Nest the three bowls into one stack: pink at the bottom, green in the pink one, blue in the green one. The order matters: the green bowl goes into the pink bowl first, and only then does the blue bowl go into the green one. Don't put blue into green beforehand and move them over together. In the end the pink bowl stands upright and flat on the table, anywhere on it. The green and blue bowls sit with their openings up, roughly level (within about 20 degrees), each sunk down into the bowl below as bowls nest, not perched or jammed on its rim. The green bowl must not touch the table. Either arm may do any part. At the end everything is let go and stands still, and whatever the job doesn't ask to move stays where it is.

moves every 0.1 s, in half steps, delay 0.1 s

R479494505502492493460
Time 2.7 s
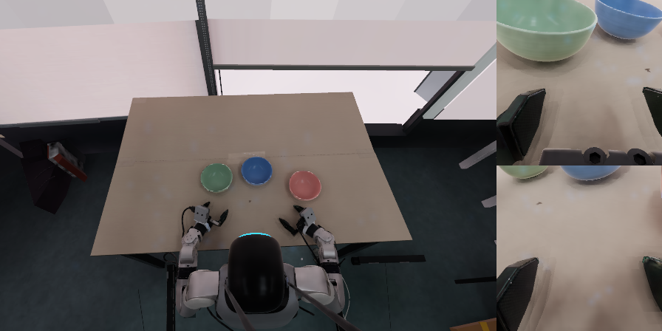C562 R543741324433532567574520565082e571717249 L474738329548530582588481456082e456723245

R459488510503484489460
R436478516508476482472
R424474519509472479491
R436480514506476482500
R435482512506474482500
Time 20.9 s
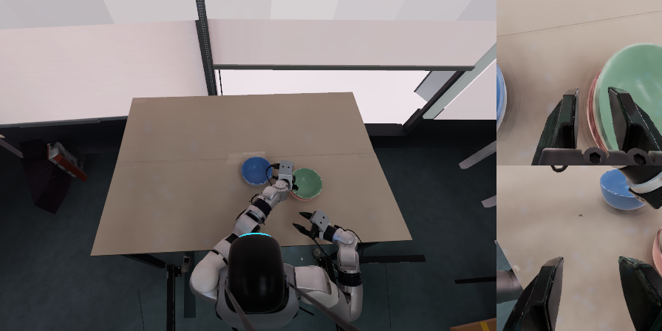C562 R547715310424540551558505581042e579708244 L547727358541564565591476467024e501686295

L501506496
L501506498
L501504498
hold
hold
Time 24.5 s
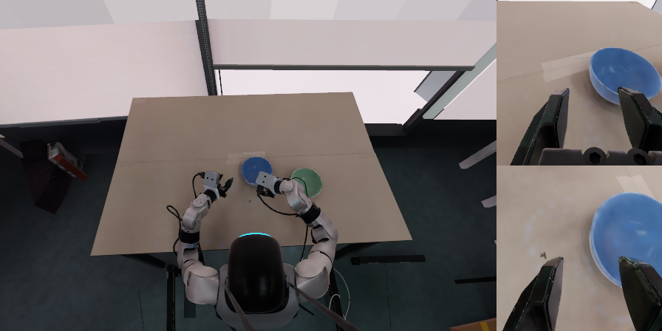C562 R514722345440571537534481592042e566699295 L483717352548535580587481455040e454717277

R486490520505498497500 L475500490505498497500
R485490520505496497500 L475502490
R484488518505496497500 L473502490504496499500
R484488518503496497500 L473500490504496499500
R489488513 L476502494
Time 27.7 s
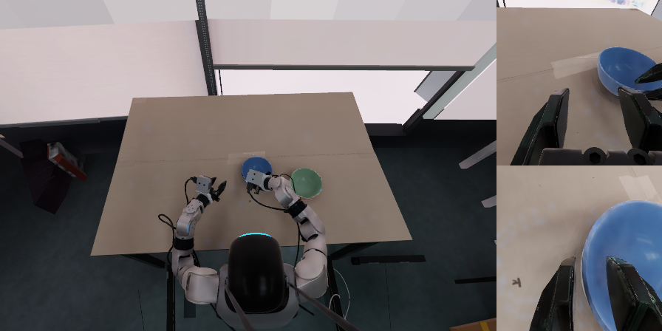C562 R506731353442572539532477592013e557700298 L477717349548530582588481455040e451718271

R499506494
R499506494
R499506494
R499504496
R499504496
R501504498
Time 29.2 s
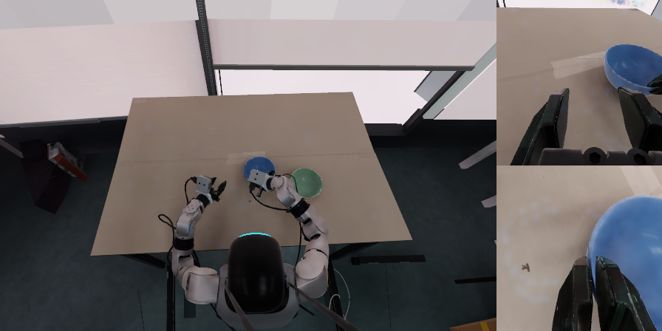C562 R511727350445575538535479591004e560698298 L477717349548530582588481455040e451718271

R571400478503520503497
R560416483505516503497
R545428489505512505497
R521452495505506503497
R509468502505504503497
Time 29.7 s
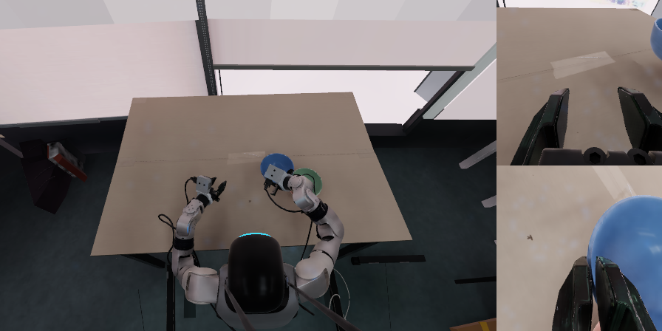C562 R524712346450575544546480586004e569692296 L477717349548530582588481455040e451718271

R500478506505502503497
R500482508507502502497
R498482509507500502497
R498482509507500502497
R500486508
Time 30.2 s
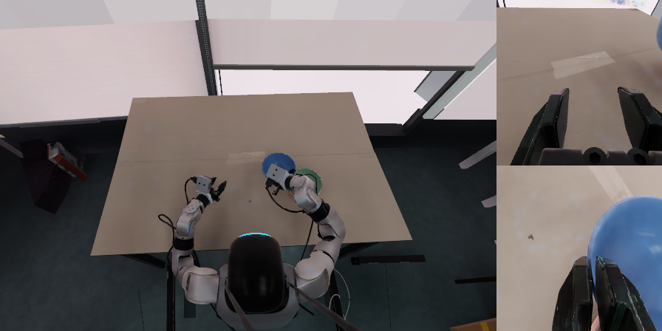C562 R525710345450574545547480586004e570691296 L477717349548530582588481455040e451718271

R501492506
R501496504
R501498504
R500498502
hold
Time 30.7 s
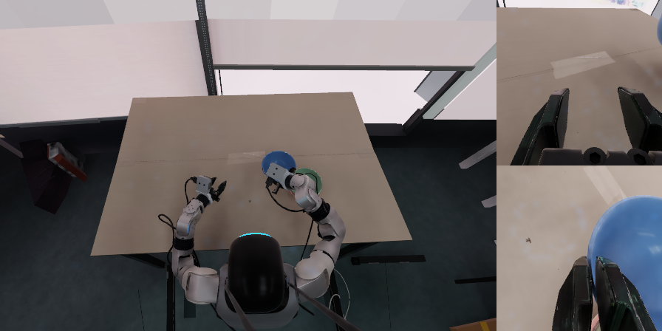C562 R525709346449573546547479586004e570691296 L477717349548530582588481455040e451718271

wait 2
R523500492
R546502484
R566504477
R567502471
R550498477
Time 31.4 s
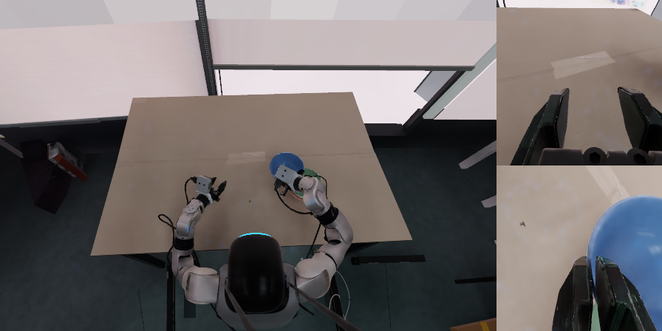C562 R534710344451574547548478585004e576691291 L477717349548530582588481455040e451718271

R550496477503496503497
R558500475
R554500478
R545506482
R541518483
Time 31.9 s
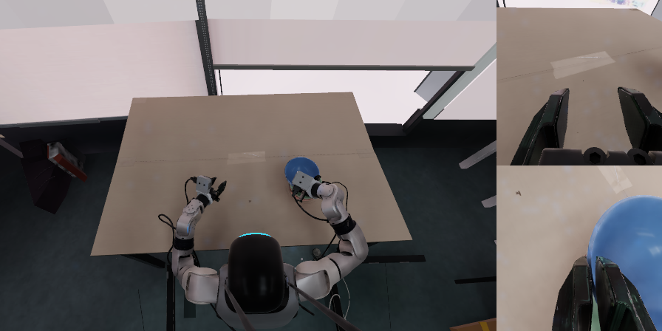C562 R547710339450572548547477585004e584691280 L477717349548530582588481455040e451718271

R545526482
R527524491
R514526497
R505530497
R507530496
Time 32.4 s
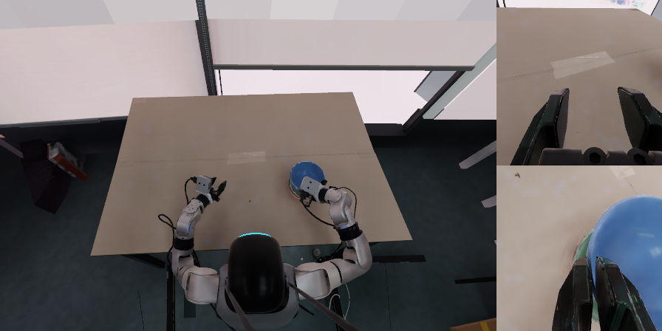C562 R553715337449572547547477585004e586693275 L477717349548530582588481455040e451718271

R505522497
R505520497
R503522495
R502528493
R502528493
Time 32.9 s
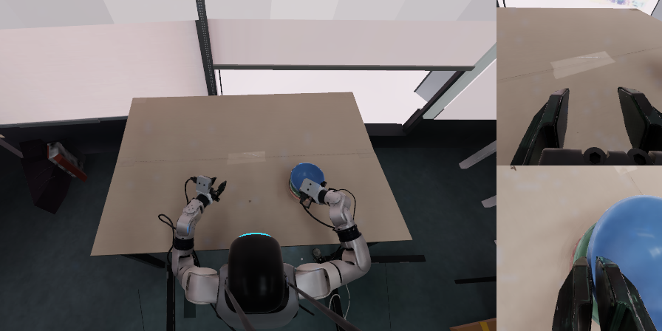C562 R553718338449571548547477585004e586695273 L477717349548530582588481455040e451718271

R503524495
R503516495498500499522
R500512494496500499522
R500512494496500499516
R500512494
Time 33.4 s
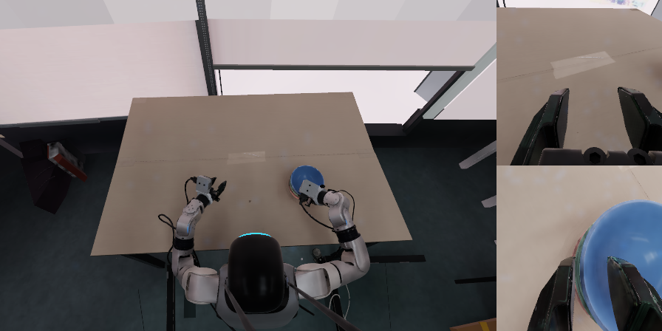C562 R553721338449572548547476585024e585696273 L477717349548530582588481455040e451718271

R500508494
R502508493
R501506496
R501504496
R500500498
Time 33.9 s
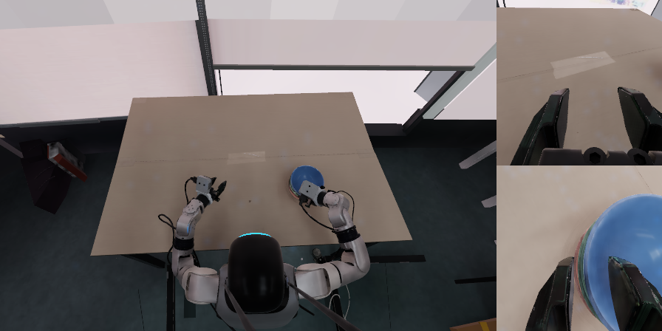C562 R554722337450572547547477585025e585696273 L477717349548530582588481455040e451718271

hold
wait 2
R507474494500500500517
R514448488500500500517
R527416475500502502510
R535398466
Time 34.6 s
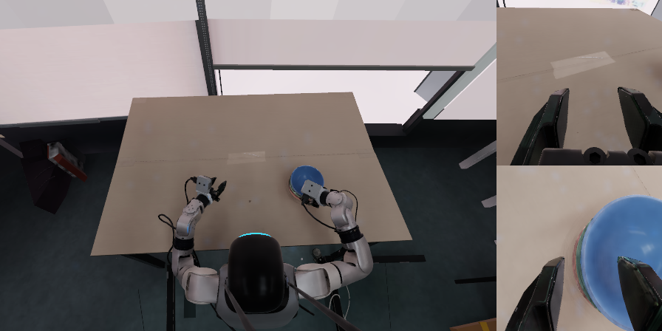C562 R556717335451573547547477585040e587693272 L477717349548530582588481455040e451718271

R535406466
R528422472
R515456484
R509480494
R504496499
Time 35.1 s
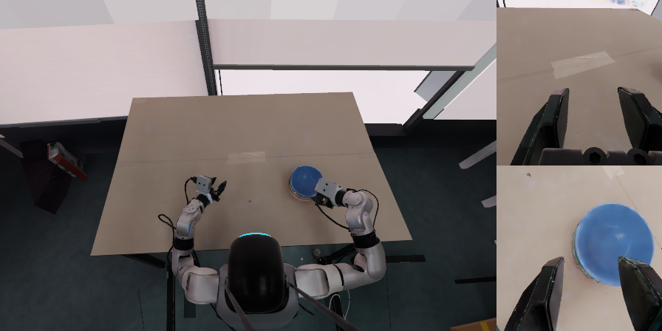C562 R561701330450573547547477585041e590685268 L477717349548530582588481455040e451718271

R504500499
hold
hold
hold
hold
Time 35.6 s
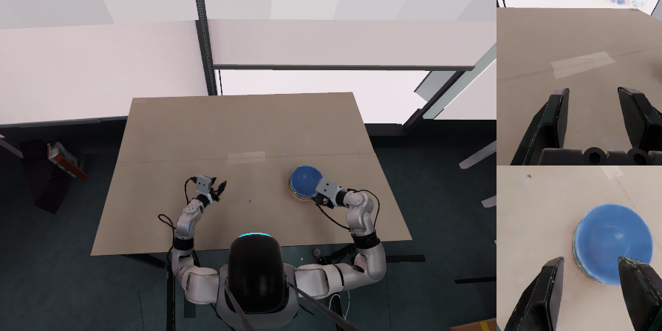C562 R561701329450572547547477585041e590685268 L477717349548530582588481455040e451718271

hold
hold
hold
hold
hold
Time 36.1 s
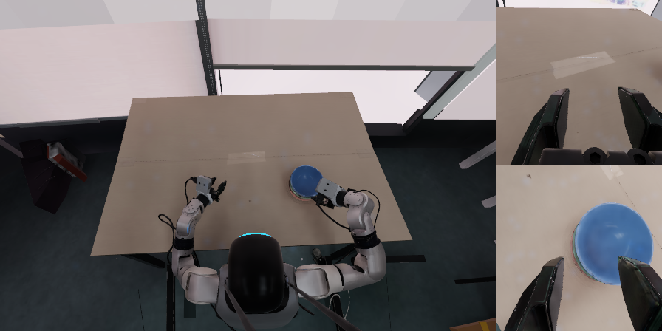C562 R562701329450572548548477585041e590685268 L477717349548530582588481455040e451718271

hold
hold
hold
hold
hold
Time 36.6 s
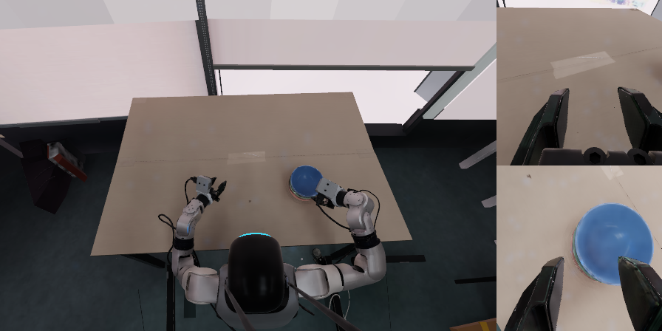C562 R562701329450572547548477585041e590685268 L477717349548530582588481455040e451718271

done
